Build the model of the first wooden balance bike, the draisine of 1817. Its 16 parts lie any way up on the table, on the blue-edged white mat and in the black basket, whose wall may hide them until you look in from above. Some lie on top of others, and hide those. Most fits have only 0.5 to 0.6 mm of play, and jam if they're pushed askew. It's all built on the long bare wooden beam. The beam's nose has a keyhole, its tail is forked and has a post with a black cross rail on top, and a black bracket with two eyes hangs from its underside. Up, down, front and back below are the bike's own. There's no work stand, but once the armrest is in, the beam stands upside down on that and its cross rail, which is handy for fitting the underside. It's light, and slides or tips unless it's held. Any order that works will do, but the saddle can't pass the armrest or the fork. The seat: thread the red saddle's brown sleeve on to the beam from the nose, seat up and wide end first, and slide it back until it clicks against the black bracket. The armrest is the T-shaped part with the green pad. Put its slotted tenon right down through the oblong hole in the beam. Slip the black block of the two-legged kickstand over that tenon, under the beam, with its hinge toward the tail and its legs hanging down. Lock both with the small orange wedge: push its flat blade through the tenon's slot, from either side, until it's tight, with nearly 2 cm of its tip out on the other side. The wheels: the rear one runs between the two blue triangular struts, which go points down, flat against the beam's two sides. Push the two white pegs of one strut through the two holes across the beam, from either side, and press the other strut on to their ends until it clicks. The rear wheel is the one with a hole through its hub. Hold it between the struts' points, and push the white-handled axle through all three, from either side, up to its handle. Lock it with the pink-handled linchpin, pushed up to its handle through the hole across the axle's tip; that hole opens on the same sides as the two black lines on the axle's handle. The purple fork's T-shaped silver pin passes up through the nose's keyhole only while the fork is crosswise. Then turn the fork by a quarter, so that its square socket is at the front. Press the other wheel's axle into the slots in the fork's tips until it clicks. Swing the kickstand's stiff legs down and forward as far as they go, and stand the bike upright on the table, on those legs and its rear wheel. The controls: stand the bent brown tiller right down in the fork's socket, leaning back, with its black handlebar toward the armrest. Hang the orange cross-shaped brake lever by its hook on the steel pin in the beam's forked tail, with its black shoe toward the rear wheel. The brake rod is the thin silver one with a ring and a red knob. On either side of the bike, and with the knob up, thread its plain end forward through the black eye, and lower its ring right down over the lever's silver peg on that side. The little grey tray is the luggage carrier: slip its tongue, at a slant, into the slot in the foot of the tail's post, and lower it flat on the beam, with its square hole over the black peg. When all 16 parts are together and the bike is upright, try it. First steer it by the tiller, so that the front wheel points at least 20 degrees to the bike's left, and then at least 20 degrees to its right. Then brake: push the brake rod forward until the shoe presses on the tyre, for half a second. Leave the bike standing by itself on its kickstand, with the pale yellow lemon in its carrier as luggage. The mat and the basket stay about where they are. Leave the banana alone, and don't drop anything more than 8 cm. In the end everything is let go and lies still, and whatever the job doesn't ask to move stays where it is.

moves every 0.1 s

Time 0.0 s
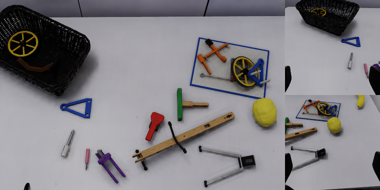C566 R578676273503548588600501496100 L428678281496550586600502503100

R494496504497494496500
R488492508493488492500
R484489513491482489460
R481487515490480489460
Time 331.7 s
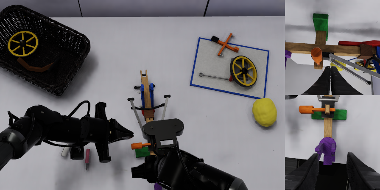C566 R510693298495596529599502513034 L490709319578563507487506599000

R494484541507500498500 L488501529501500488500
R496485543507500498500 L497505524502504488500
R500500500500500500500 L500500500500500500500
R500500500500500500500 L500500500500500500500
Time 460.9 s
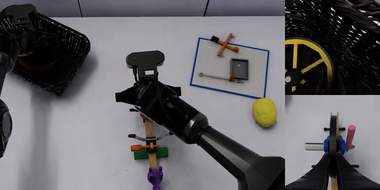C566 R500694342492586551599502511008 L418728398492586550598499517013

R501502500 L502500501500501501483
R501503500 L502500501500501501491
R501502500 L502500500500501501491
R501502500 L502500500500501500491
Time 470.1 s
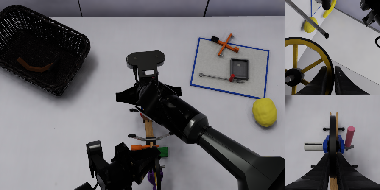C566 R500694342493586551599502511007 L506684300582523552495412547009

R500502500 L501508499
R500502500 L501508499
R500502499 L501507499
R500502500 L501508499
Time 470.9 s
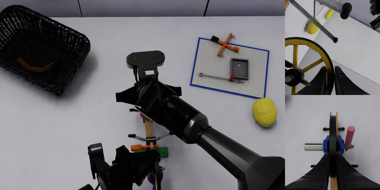C566 R500694342493586551599502511007 L506688300582523552495412547009

R500502499
R500502499
R500502500
R500502500
R500502500
R500502500
R500502499
R500502500
R500502500
R500502500
R500502500 L499501500
R500502500 L499502500
R500502499 L499503500
R500502500 L499504501
R500502500 L500505501
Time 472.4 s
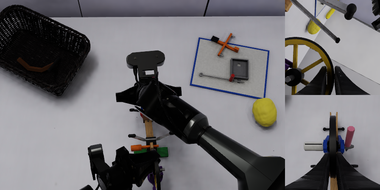C566 R500694342493586551599502511007 L506689300582523552495412547009

R500502499 L500505501
R500503499 L500505501
R500502500 L500505500
R500502500 L500505500
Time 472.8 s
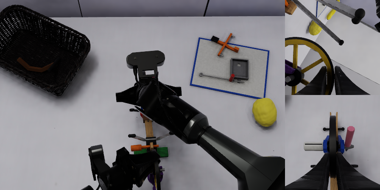C566 R500694342493586551599502511007 L506691300582523552495412547009

R500502499 L500506500
R500502500 L500505500
R500502500 L500505500
R500502500 L500504500
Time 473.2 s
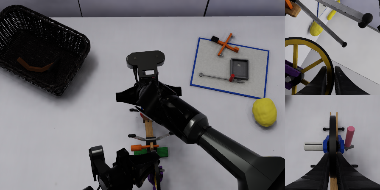C566 R500694342493586551599502511007 L506692300582522552494412547009

R500502499 L500505500
R500502500 L499506500
R500502499 L499507499
R500502500 L499508500
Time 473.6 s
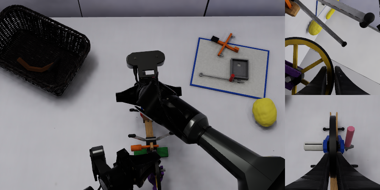C566 R500694342493586551599502511007 L506693300583521552493411546009

R500502500 L499509500
R500502499 L498508500
R500502500 L498508499
R500502499 L498508499498500503491
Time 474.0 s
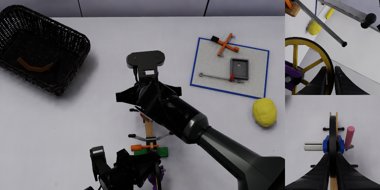C566 R501694342493586551599502511007 L507693300583520552493411546009

R500502499 L498508500498500503491
R500502499 L498508499498500503491
R500502500 L498507500499500503491
R500502500 L499507499499500503492
R500502499 L499505500
R500502499
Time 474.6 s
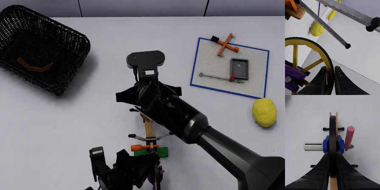C566 R501694342493586551599502511007 L506694300582522552494412546009

R500502499
R500502500
R500502500
R500502499
R500502499 L500501500500500500514
R500502500 L500501500500500500507
R500502500 L500501500499500500505
R500502499 L500496500
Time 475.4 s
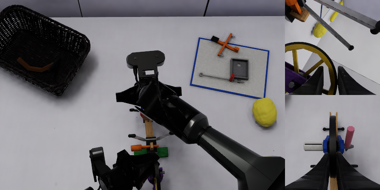C566 R501694342493586551599502511007 L506696300582524552496412547017

R500502499 L501496500
R499502499 L501496500
R500503499 L501496500
R500502499 L501496500
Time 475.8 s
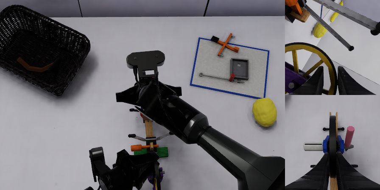C566 R501694342493586551599502511007 L506696300582524552496412548017

R500502499 L501496500
R499502499 L501497500
R500502500 L501497500
R500502499 L501497500
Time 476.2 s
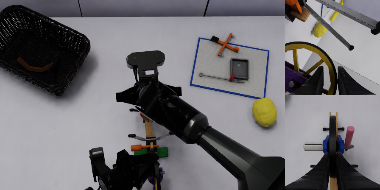C566 R501694342493586551599502511007 L506696300582524552496412548017

R500502499 L500497500
R500502500 L500497500
R500502500 L501498500
R500502499
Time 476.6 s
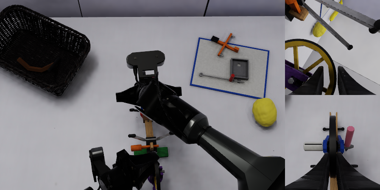C566 R501694342493586551599502511007 L506695300582524552495412547017

R499502499
R499503499
R500502499
R500502499
R499502500
R500503499
R500502500
R500501500
R500501500500500499515
R500501500500500499515
R500501499500500500511
R496493498
